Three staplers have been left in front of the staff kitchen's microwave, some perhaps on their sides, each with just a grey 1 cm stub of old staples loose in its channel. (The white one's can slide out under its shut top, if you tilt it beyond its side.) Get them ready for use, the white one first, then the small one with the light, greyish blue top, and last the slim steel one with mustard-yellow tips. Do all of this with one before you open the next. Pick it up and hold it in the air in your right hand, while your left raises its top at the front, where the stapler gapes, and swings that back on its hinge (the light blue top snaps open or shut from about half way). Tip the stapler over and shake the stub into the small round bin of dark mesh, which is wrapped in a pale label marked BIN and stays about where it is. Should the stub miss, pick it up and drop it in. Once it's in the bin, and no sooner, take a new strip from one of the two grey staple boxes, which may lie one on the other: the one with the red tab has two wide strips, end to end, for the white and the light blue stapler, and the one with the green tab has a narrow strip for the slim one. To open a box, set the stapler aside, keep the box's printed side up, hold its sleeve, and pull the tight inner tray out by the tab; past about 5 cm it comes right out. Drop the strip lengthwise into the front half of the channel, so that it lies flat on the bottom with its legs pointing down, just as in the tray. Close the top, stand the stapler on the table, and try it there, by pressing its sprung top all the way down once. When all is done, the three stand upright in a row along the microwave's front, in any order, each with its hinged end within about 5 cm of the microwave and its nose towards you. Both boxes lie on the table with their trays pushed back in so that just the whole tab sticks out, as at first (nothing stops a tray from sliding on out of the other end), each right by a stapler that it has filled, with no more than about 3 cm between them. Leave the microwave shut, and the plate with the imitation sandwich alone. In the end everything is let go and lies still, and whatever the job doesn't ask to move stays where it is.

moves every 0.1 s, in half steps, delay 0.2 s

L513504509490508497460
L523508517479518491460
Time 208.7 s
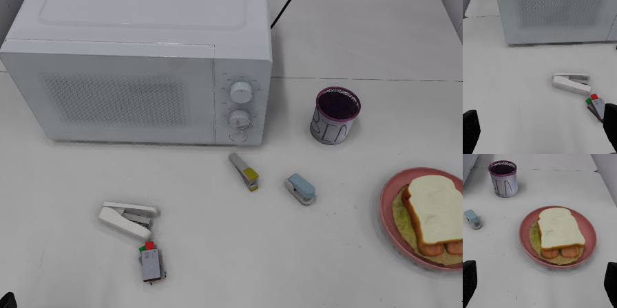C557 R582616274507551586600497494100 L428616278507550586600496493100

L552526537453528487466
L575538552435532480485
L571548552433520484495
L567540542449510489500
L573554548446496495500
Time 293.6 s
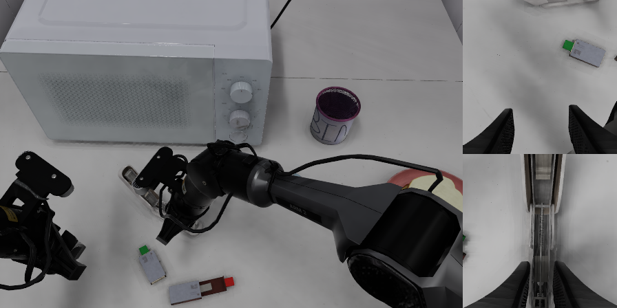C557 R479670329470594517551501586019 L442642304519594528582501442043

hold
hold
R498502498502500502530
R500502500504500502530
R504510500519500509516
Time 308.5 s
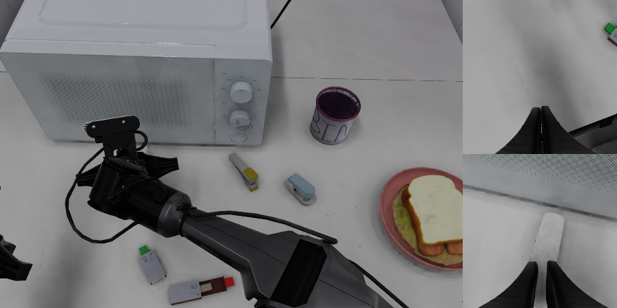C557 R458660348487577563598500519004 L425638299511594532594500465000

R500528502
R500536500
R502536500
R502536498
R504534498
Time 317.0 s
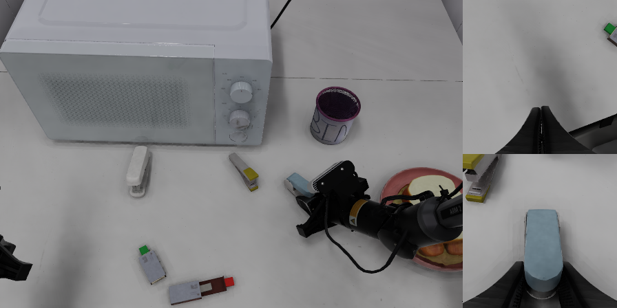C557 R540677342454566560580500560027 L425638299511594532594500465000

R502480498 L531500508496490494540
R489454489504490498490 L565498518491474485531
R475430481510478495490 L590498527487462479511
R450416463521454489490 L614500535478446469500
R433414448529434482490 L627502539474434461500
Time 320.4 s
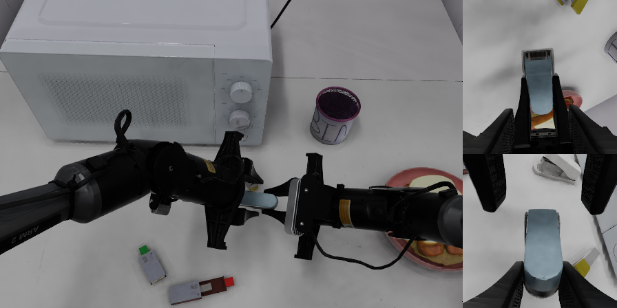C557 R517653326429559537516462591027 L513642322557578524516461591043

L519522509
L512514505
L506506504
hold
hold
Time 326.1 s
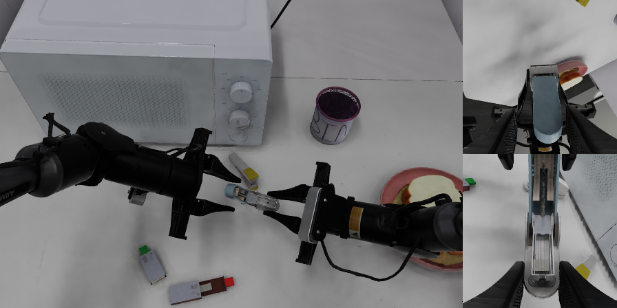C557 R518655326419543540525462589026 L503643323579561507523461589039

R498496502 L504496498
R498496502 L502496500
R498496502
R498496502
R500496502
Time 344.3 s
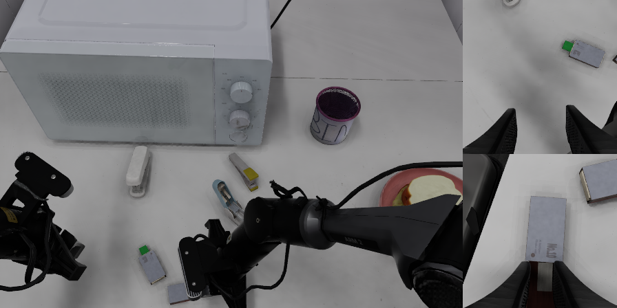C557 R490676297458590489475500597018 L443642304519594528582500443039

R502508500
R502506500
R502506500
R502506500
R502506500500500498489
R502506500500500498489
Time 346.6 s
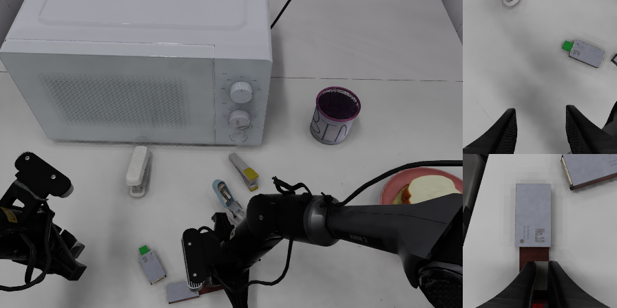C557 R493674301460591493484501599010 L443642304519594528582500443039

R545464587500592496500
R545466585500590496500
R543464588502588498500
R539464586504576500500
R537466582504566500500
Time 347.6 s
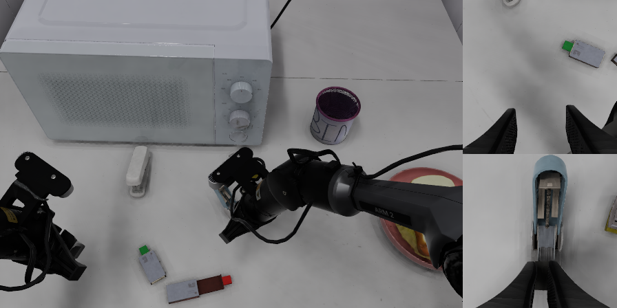C557 R509669328475594523571501570010 L443642304519594528582500443039

R500482500
R498484500
R498486502
R498488502
R498492502
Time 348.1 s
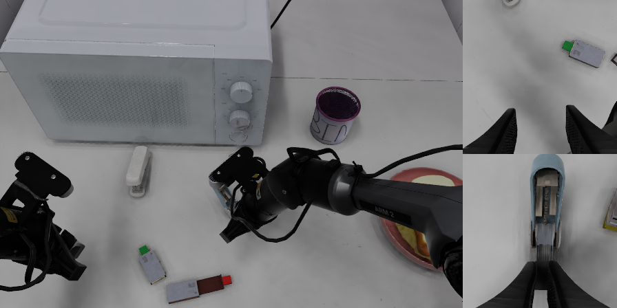C557 R509669328476594523571501570010 L443642304519594528582500443039

R500496500
hold
hold
hold
hold
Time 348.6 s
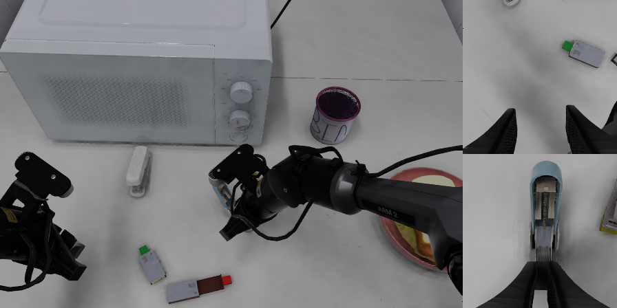C557 R509667328476594524571501570010 L443642304519594528582500443039

R500504502
R500506502
R498514504
R498520506
R498524506
R496522506
R496516506
R498512506
R498510506
R500510504
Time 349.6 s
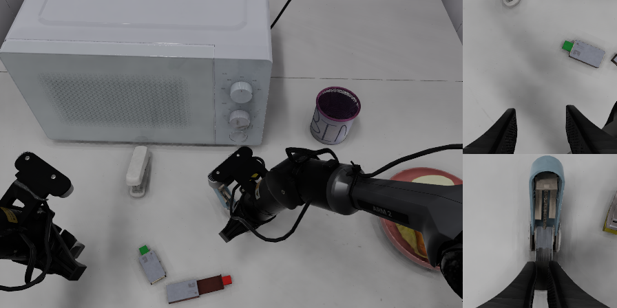C557 R509669328476594523571501570010 L443642304519594528582500443039

R500508504
R500504502
hold
hold
hold
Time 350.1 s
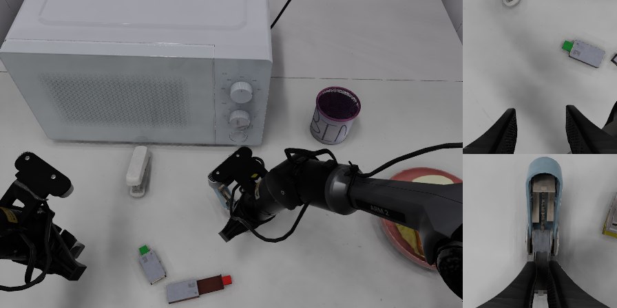C557 R508670329476594524571501570010 L443642304519594528582500443039

R500502500500500500510
R500502500500500500510
R500502498500500500506
hold
hold
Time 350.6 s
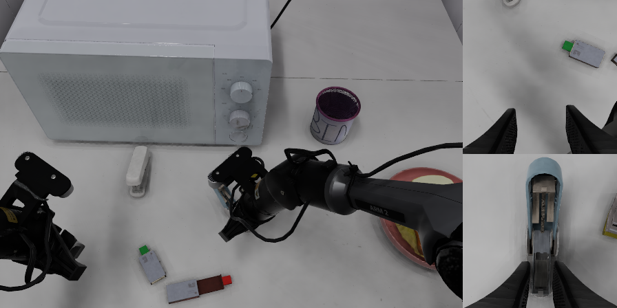C557 R508671329476594524571501570018 L443642304519594528582500443039

hold
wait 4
R500500500502500502529
R500502500506500504529
R504510500519500511515
R504516500531500518500
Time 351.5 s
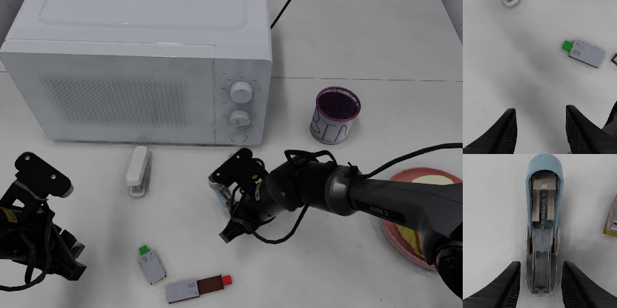C557 R509671329475594524571500570039 L443642304519594528582500443039

R504518500538498530500
R500516500540498540500
R498506500534496538500
R496498500524498535500
R494496500513498521500
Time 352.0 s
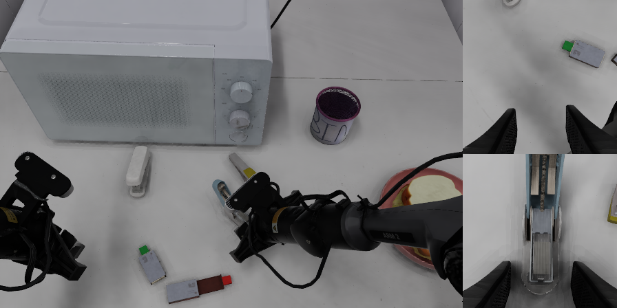C557 R511677327462582542572498570047 L443642304519594528582500443039

R494498502507498512500
hold
hold
hold
hold
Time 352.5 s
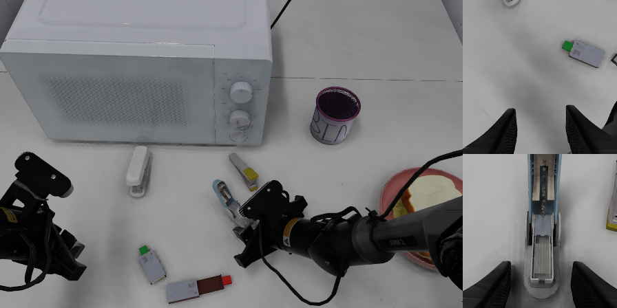C557 R510676327452573548571501570047 L443642304519594528582500443039

R502502498500500498466
R502502500500500498466
R502500500500500500481
R500500500500500500488
R500500500500500500488
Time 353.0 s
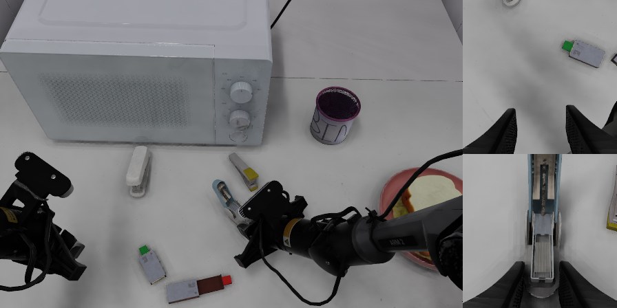C557 R510677327452573548571500570027 L443642304519594528582500443039

R500500500500500500488
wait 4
R500490500 L511500515494498492461
R500480500 L524500531487494483461
R484468493500494500490 L544506566472488462477
R465456488500488500490 L557510591460482442500
R431462478500474500490 L568526600454480429500
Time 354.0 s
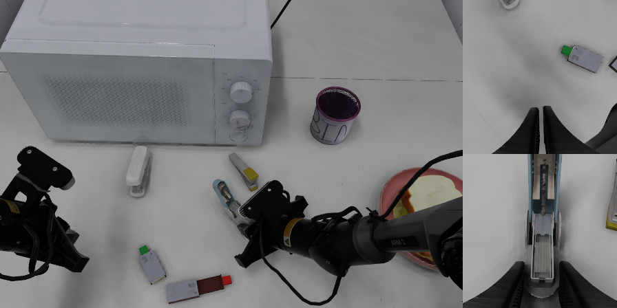C557 R510676327452574548571501570027 L445643309526594523584490446000

R398468470502460502490 L574540600451478423500
R396476468504460502490 L583562581456482429500
R410486469502466500490 L590576567462482436500
R445494481502480498490 L587580545473486452500
R469496492502490498490 L582578529482490463500
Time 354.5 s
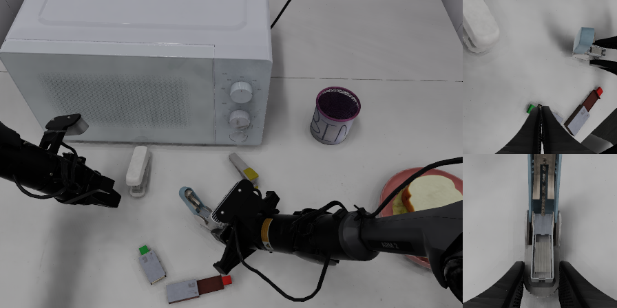C557 R496671322443573537556502583027 L457653326562579504576442470000

R486496501 L559552517491496477500
R492494502 L537530514497498486500
R492494504 L519508511502498494500
R492492504 L511500509
R492492502 L508500506
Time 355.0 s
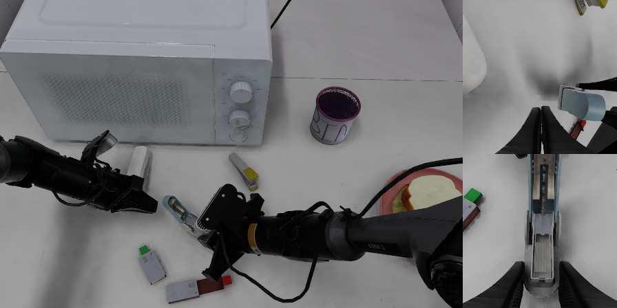C557 R491671320441573533551502586027 L469667330576565499564425483000

R494494502 L508498504
R496496500 L508498504
R498496502 L508498504
L506500504
L504500502
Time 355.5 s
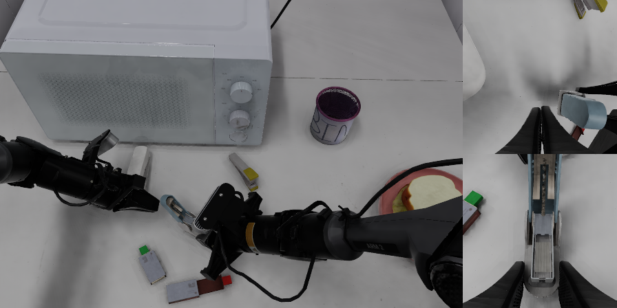C557 R491671320441573534550501586027 L469667331576565500564425482000

hold
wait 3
L506494498
L512490495
L522480493498500498500
L529468490
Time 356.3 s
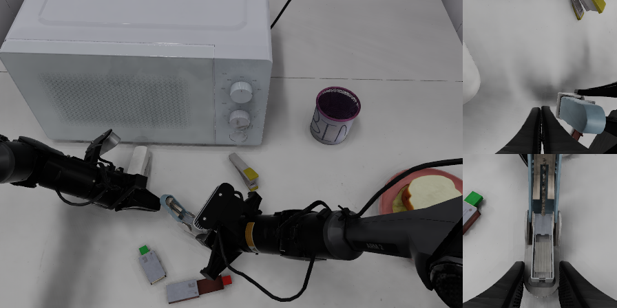C557 R491671320441573534550501586027 L470667331576565500564425482000

L537458484
L541454480
L542462473
L546470469498498498500
L544484469
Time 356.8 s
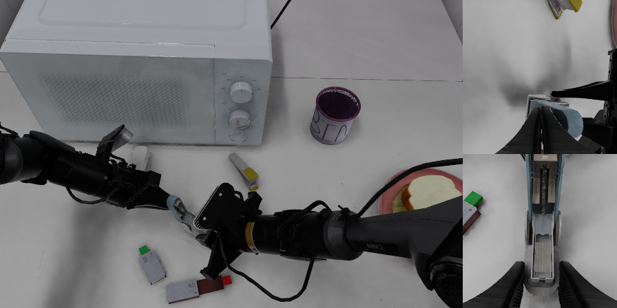C557 R491671320441573534550501586027 L477661329577564499563425481000

L542494471
L535504476
L527508480
L515506487
L506502494
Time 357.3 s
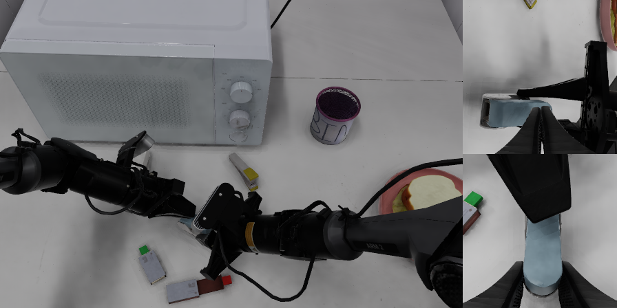C557 R491671320441573534550501586027 L487658323578563498562424481000

hold
L498500496
L496500496
L496500496
L496500496
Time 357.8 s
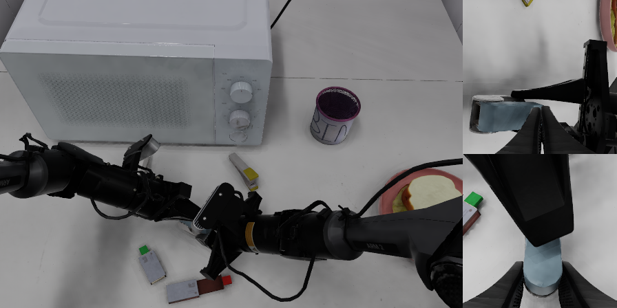C557 R491671320441573534550501586027 L489659323577563499562424482000

hold
hold
hold
hold
L496492500
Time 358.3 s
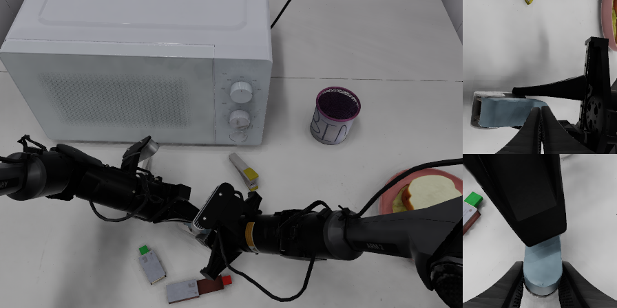C557 R491671320441573534550501586027 L488659322577564499563424482000

L490484501
L482472501
L474464498
R500500502 L459462486502504508500
R500500504498502500490 L449464477507508516500
R500502528494520496490 L419468459518514535500
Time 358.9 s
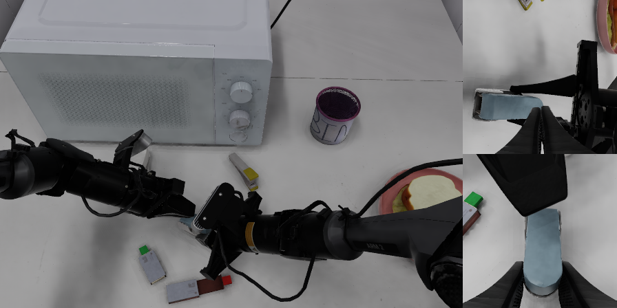C557 R491671320441573534550501586027 L486654323577564501563425482000

R503504550487536491490 L394474444527518550500
R509510576483562487490 L374476441538522566500
R513516587481582485490 L363480446547522575500
R517520589487594487490 L359482452547520575500
R519518587493600490490 L359486454546518573500
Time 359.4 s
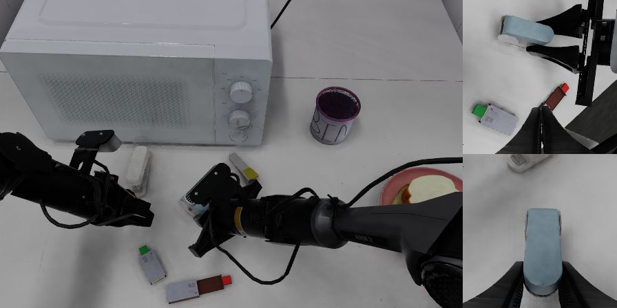C557 R490669330452577542568502573027 L468646313556582507577451460000

R521516587506598496490 L388490465535514556500
R523516587512596499490 L412496475527510542500
R522522569516578503490 L449498489513504523500
R523526553514560503490 L474500500507500512500
R518532529510534499490 L488500505
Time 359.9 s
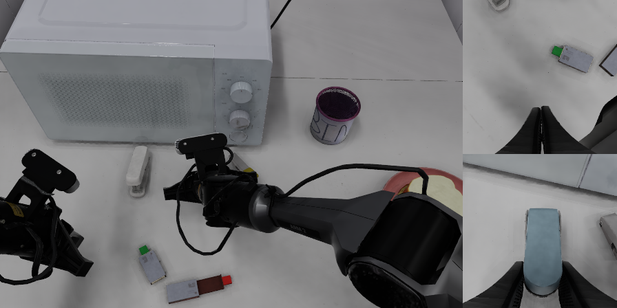C557 R491670350492576564600502509027 L444642304521594526581498442000

R513536511504516496490 L492500506
R508534502502506496490 L492500506
R506528498 L492500506
R506520498 L494500506
R504516498 L498500504
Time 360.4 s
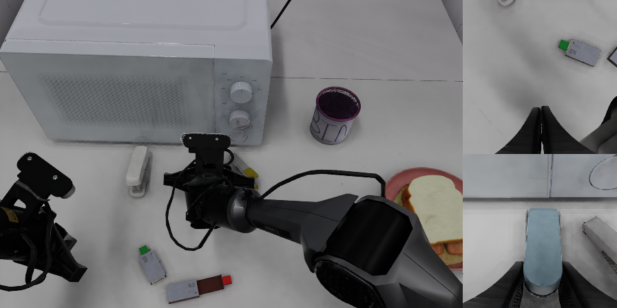C557 R493675354501574568600503496027 L443642304520594527581499441000

R504514496
R504514496
R504514496
R504514496
R504510496498500496515
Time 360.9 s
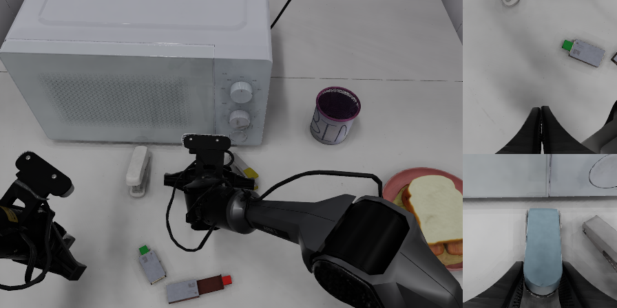C557 R493676354501573568600503495027 L443642304519594528582500442000

R504506498500500496515
R504506498500500496510
R504504498
hold
hold
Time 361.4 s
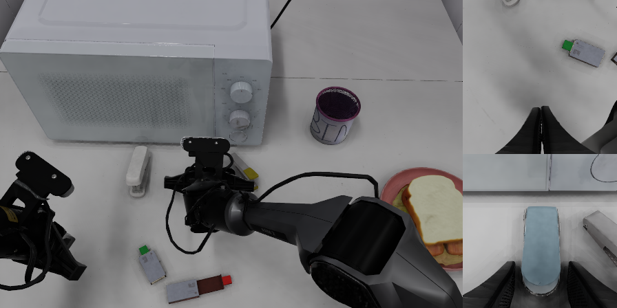C557 R493677354502574568600502495040 L443642304519594528582500442000

hold
hold
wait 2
R500492498500500500516
R500486496498500500516
R500462496498500502508
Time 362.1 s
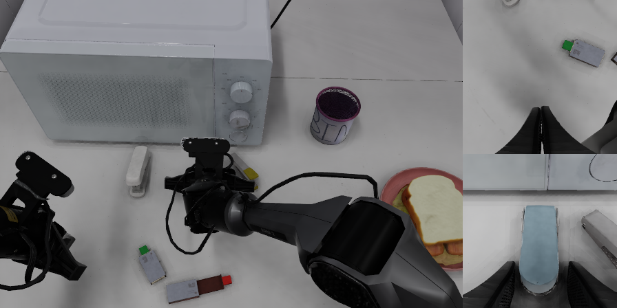C557 R494677354502573568600501495044 L443642304519594528582500442000

R498436496
R498422500496500504500
R500420502494500502500
R500440500494498502500
R502460500494500502500
